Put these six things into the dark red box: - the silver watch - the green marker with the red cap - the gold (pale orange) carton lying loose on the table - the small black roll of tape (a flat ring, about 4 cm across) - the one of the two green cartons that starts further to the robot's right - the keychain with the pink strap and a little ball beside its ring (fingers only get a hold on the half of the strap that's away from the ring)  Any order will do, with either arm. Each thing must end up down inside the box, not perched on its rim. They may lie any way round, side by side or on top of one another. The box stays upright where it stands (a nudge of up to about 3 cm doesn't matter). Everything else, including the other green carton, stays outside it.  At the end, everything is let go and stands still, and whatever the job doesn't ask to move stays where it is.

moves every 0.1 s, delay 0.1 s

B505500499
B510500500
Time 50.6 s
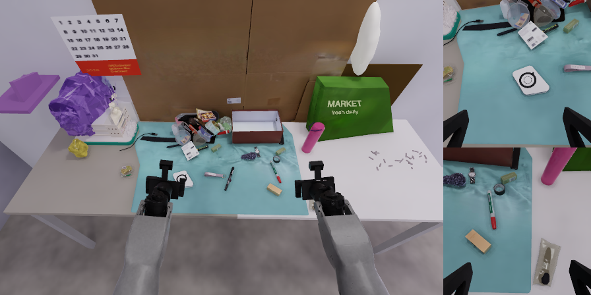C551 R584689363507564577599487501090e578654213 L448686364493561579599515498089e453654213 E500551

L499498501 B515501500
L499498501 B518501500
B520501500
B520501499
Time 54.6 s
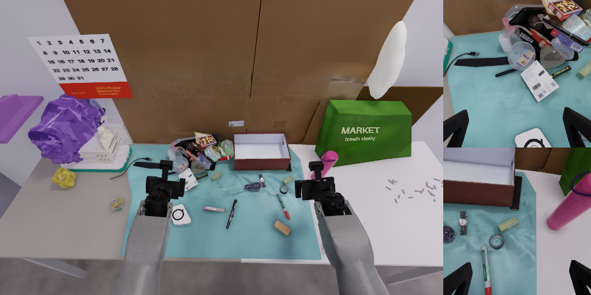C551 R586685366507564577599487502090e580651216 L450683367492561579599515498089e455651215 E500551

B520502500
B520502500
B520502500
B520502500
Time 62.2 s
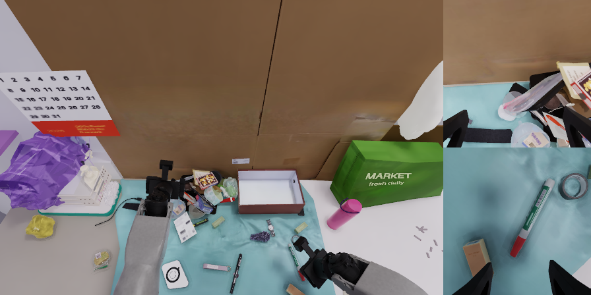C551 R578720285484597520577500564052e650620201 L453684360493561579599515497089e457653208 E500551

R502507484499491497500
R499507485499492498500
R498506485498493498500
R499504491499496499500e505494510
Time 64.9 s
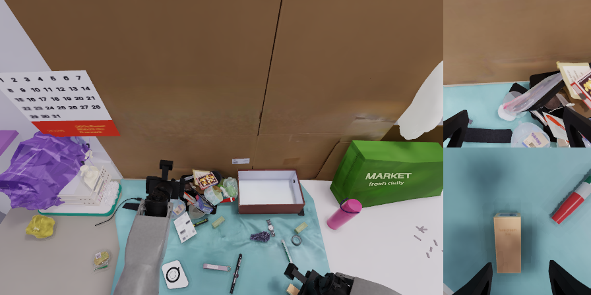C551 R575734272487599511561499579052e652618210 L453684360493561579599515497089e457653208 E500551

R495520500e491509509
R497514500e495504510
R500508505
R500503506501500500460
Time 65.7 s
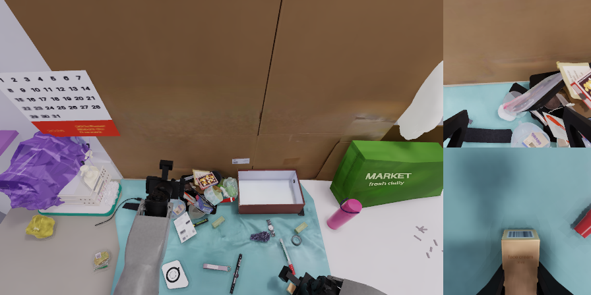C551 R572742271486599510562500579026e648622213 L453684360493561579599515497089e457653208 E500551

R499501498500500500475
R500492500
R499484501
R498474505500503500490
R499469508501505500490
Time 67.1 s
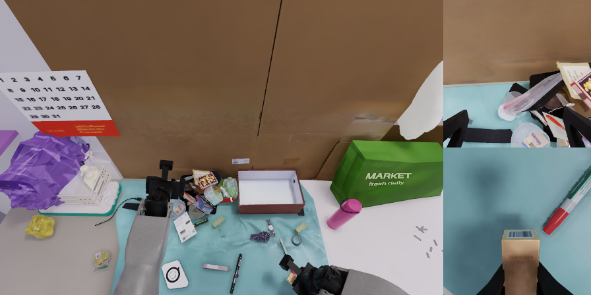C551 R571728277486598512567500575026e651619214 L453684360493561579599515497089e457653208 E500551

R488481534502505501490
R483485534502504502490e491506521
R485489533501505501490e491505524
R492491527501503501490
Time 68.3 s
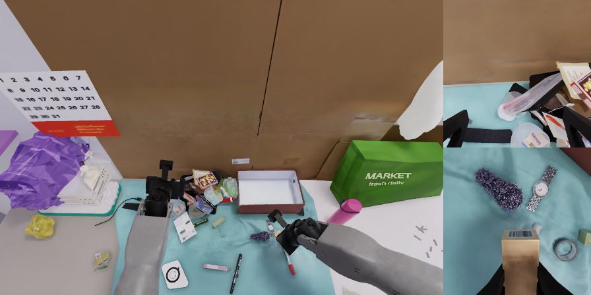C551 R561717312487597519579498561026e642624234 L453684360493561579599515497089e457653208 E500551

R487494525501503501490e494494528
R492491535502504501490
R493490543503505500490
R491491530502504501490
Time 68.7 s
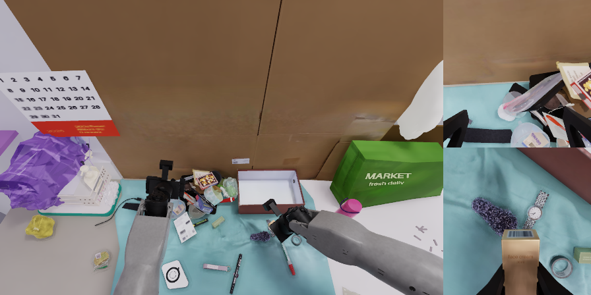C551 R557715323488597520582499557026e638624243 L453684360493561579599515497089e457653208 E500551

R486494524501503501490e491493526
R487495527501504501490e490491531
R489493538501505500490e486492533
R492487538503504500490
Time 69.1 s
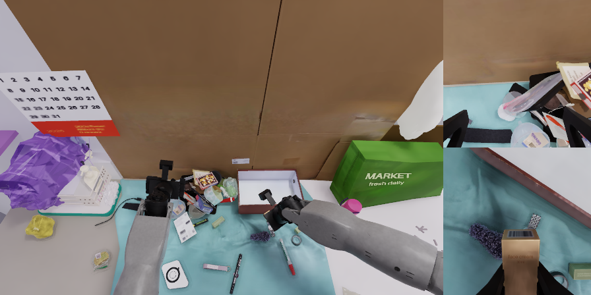C551 R553715332488597521585500552026e633623251 L453684360493561579599515497089e457653208 E500551

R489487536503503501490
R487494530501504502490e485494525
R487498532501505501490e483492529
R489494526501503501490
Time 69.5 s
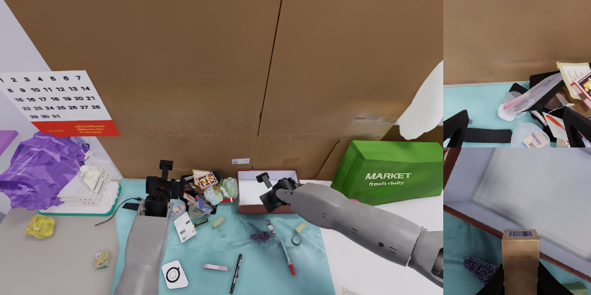C551 R550712346488596524589499546026e628621260 L453684360493561579599515497089e457653208 E500551

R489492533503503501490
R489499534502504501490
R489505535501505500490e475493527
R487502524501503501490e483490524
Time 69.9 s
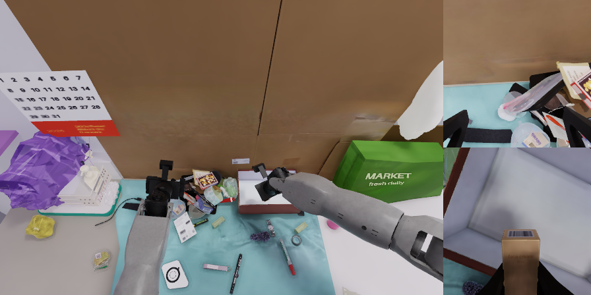C551 R548711358490596527591498541026e621620268 L453684360493561579599515497089e457653208 E500551

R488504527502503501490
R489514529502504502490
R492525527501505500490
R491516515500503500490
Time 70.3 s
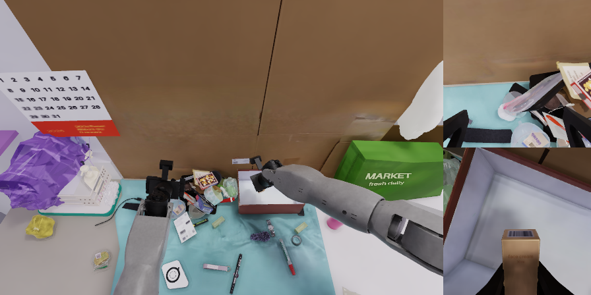C551 R545716371490595530594499534026e610619276 L453684360493561579599515497089e457653208 E500551

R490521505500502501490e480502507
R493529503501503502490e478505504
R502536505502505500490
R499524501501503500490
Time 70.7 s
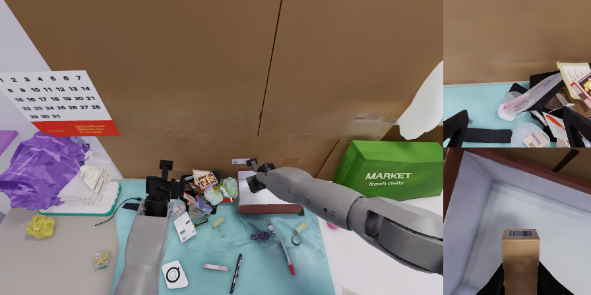C551 R542725373490594532595500531026e602621278 L453684360493561579599515497089e457653208 E500551

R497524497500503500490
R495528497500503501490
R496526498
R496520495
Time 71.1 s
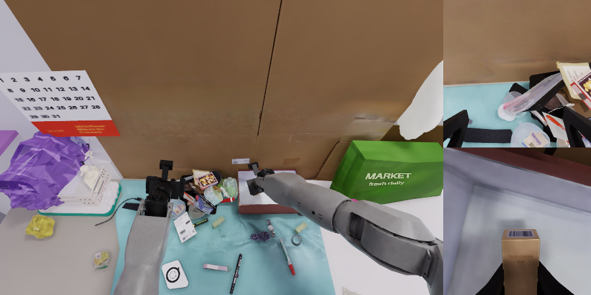C551 R543734375491594533597500526026e594624278 L453684360493561579599515497089e457653208 E500551

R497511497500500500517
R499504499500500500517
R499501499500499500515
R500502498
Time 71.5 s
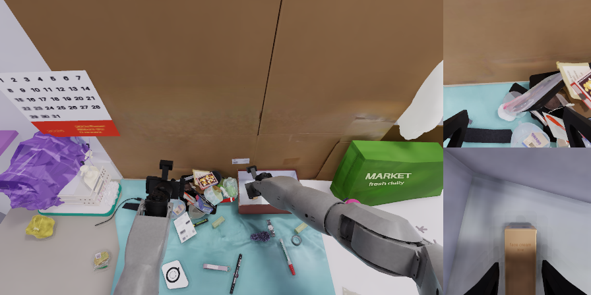C551 R541738373491594533597500526041e590625278 L453684360493561579599515497089e457653208 E500551

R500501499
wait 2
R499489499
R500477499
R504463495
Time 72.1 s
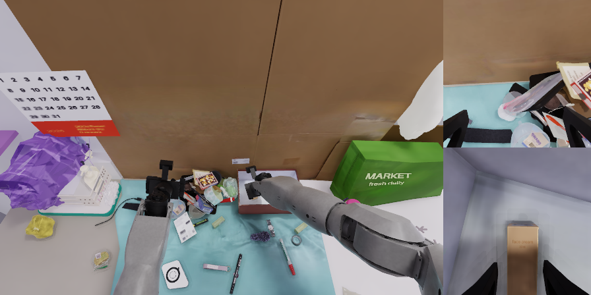C551 R540735372491594532596500528042e595624277 L453684360493561579599515497089e457653208 E500551

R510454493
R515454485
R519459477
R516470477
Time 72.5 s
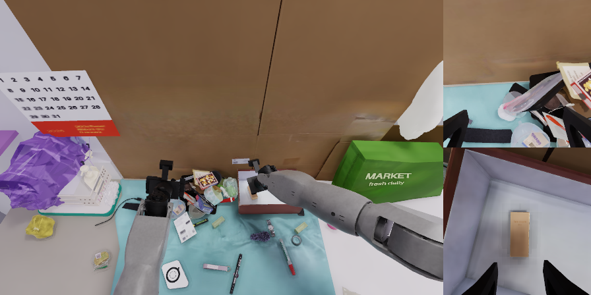C551 R543718369491594534596499527042e609621275 L453684360493561579599515497089e457653208 E500551

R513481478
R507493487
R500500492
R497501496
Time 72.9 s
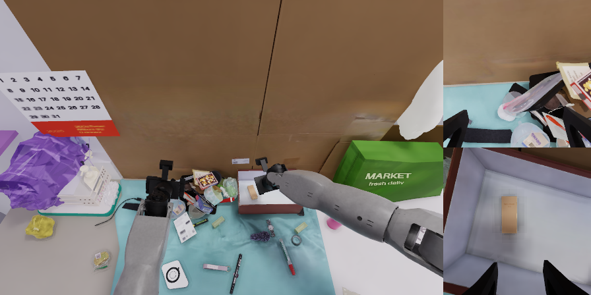C551 R548710364492594534596499527042e620619270 L453684360493561579599515497089e457653208 E500551

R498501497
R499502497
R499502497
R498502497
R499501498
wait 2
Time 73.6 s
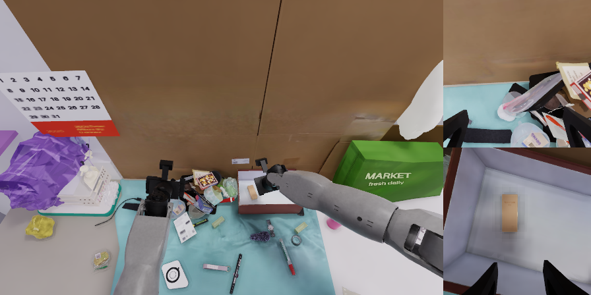C552 R543715363491594533596499529042e617624270 L449689357492561579599515499089e456657206 E500551

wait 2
R503500487500501500483
R508500475500501499483
R513502465500501499492
R520503464500502498500
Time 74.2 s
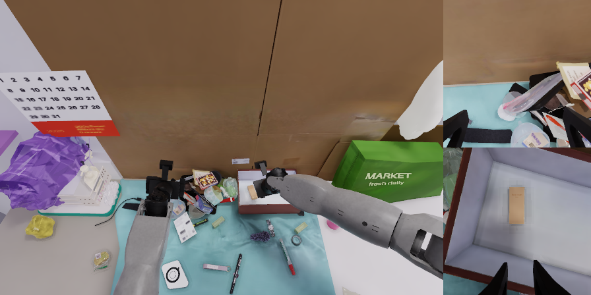C551 R547709358491594534596500527024e623620267 L453684360493561579599515497089e457653208 E500551

R520502466500502498500
R517501466500502498500
R515499467
R514500465500502499500
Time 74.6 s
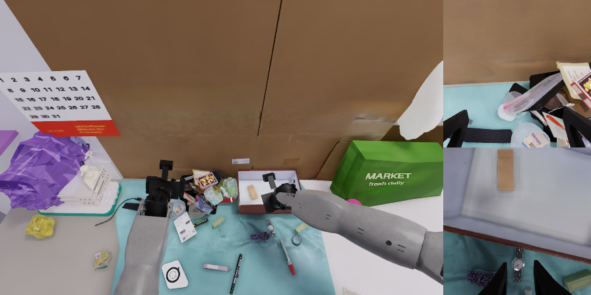C551 R553709344495594534597497525024e632619258 L453684360493561579599515497089e457653208 E500551

R516500465
R518501464500502498500
R518500465500502498500
R516501465500502498500
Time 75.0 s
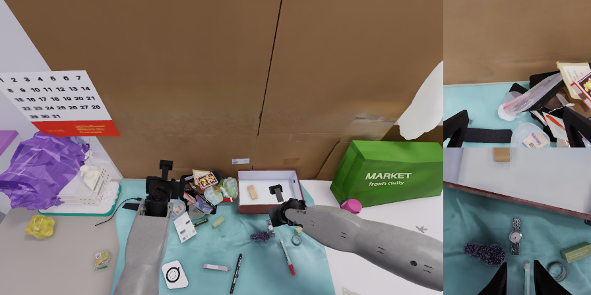C551 R558708330497594535597495522024e640618250 L453684360493561579599515497089e457653208 E500551

R516503464
R515504464500502499500
R516508465501502498500
R516512467
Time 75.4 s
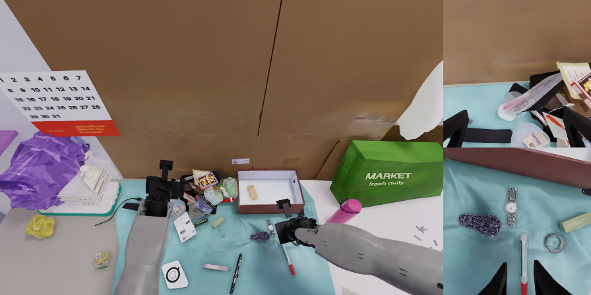C551 R563709316499594535598494520024e646616242 L453684360493561579599515497089e457653208 E500551

R515513467500501498500
R513519473500502498500
R510522481e499507484
R507521486500501499500e497509486
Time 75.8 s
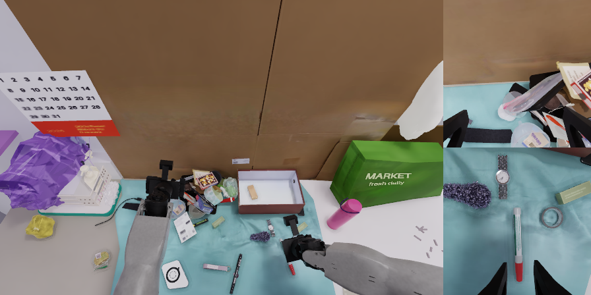C551 R568715305501594535598492519024e650615235 L453684360493561579599515497089e457653208 E500551

R504520484
R502512492500501499500
R502509499
R501509502
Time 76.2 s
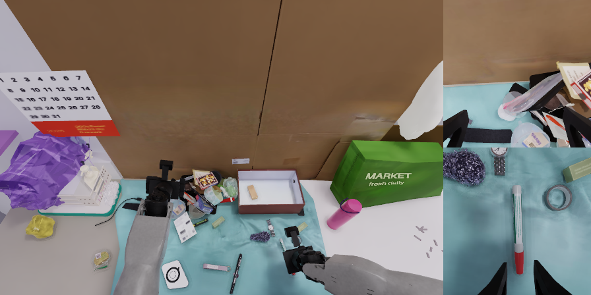C551 R569722298502594533598491518024e649618231 L453684360493561579599515497089e457653208 E500551

R501509502
R501508501
R500508500
R501509500
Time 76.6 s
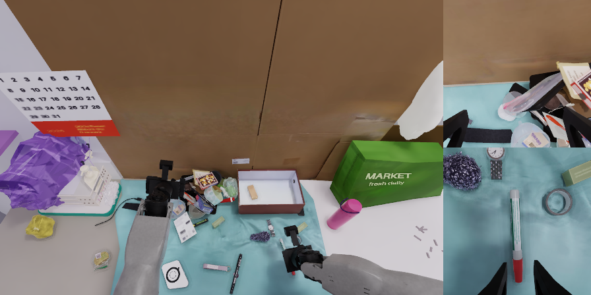C551 R569725300503594535598490517024e647619231 L453684360493561579599515497089e457653208 E500551

R501509500
R501507500501501499500e496506494
R501503500e497505494
R499503496
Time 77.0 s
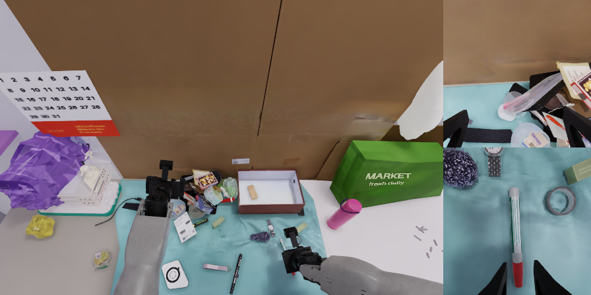C551 R570728299503594535598490517024e646620231 L453684360493561579599515497089e457653208 E500551

hold
R501500502
R501500502
R501500502
R501500502
R502499502
R502500502
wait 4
R502509504500499503515
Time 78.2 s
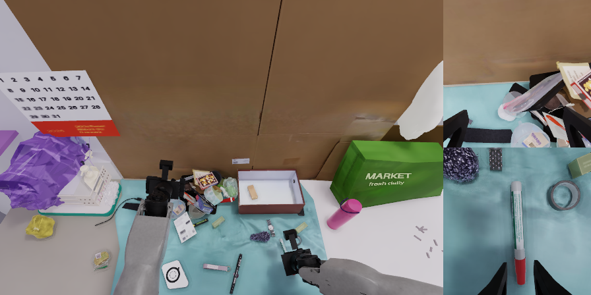C551 R569729298504594534598490517024e646621230 L453684360493561579599515497089e457653208 E500551

R503518507499498505515
R504525510499498506508
R501527512499497506500
R498522510500499504500
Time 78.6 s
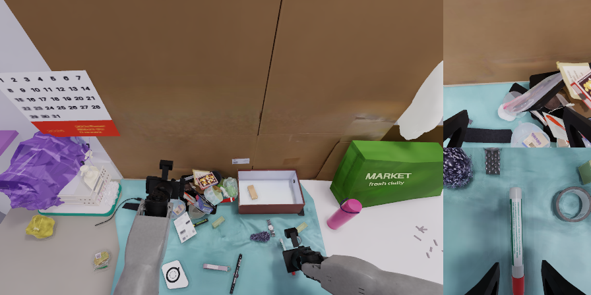C551 R571736302496594534598498520038e645622231 L453684360493561579599515497089e457653208 E500551

R497517507
R496511504
R495508502
R498504502500500500462
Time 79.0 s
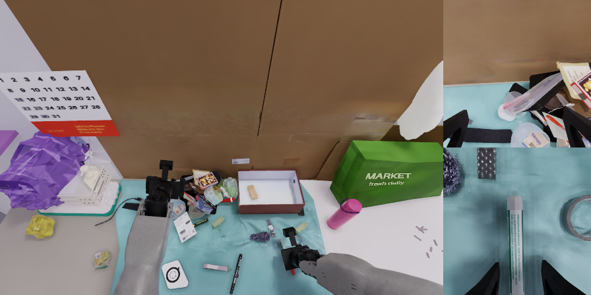C551 R570742304493594533598500520038e641624232 L453684360493561579599515497089e457653208 E500551

R500501501500500500462
R499500501500500500477e499502496
R499500500500500500488e499502496
R499502497500500500488
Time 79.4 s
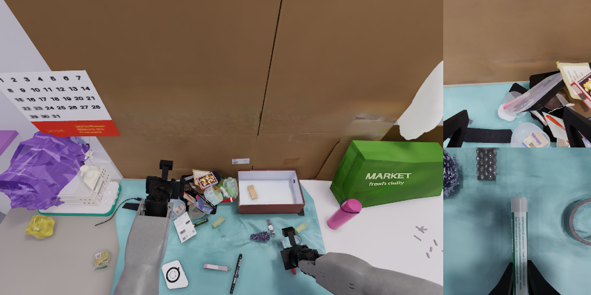C551 R570742305494594534598499520013e641625233 L453684360493561579599515497089e457653208 E500551

R499501497500500500488
R499492498500498500490
R499483498500496501490
R499471503500490501490
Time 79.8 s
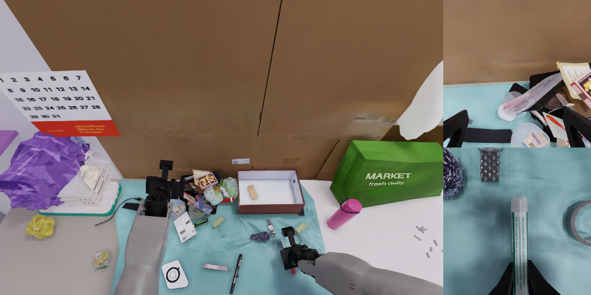C551 R569741304493594533598500522013e641624233 L453684360493561579599515497089e457653208 E500551

R503464509500485500490
R504461519501484500490
R503462524502484500490
R501469525502487499490e509485511
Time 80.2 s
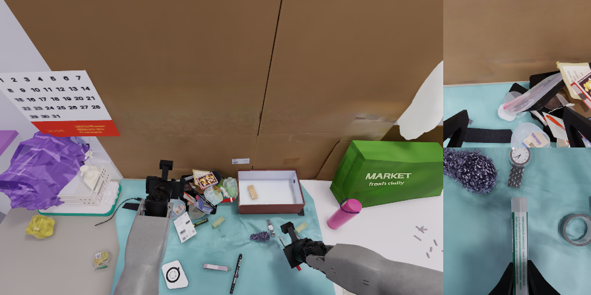C551 R569729306486594529591501542013e648617235 L453684360493561579599515497089e457653208 E500551

R500475523501489500490e505489511
R499490508500494500490
R499497500
R499500497
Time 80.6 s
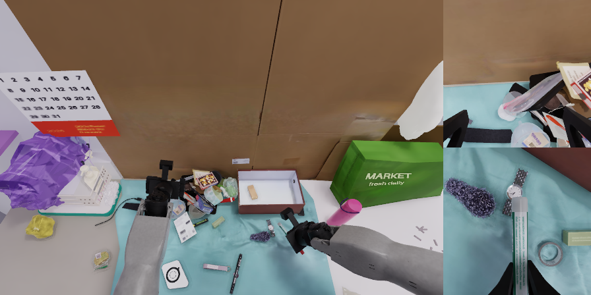C551 R569720315483594530585499553013e650613239 L453684360493561579599515497089e457653208 E500551

R498501496
R499500497
R499501497
R499501497
R499501497
R500501497
R499501498
R499500498
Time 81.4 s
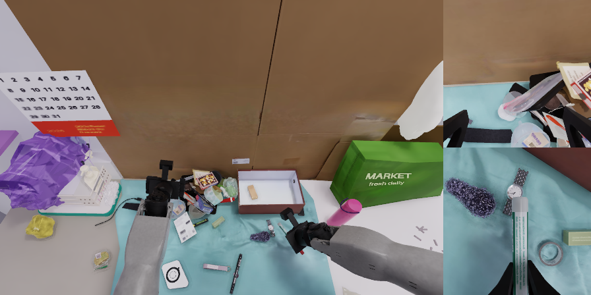C551 R569720315482594530585499553013e650613239 L453684360493561579599515497089e457653208 E500551

hold
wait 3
R499492511499493501490
R498483524499486501490
R499476540502485500490
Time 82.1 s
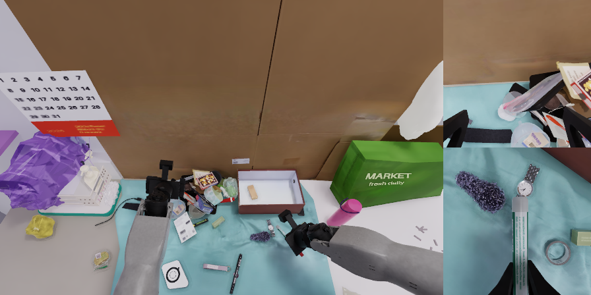C551 R567720312479595524580503560013e650612241 L453684360493561579599515497089e457653208 E500551

R503473551504486499490
R501480540503488499490
R499485536502488500490
R496489533500485500490
